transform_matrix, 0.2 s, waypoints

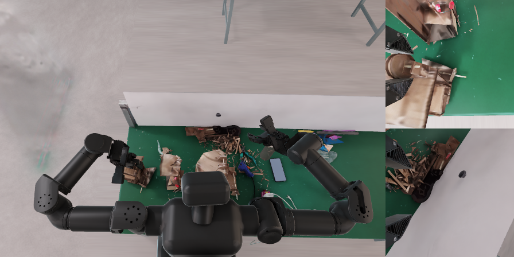R 476 -299 349, 65 27 -71, 53 -83 16, 71. L 295 332 262, 8 -12 -99, 8 99 -11, 40. Camera -106 33 1394, 49 0 -87, 1 -100 0
right matrix: 0.545 0.531 0.649 0.476 0.484 -0.831 0.274 -0.299 0.685 0.165 -0.710 0.349; gripper: 0.071
left matrix: -0.994 0.076 0.079 0.295 0.066 0.991 -0.116 0.332 -0.087 -0.110 -0.990 0.262; gripper: 0.040

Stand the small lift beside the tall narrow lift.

right matrix: 0.544 0.530 0.650 0.476 0.483 -0.832 0.274 -0.299 0.686 0.165 -0.708 0.349
left matrix: -0.995 0.071 0.074 0.293 0.063 0.991 -0.116 0.332 -0.081 -0.111 -0.991 0.259; gripper: 0.034
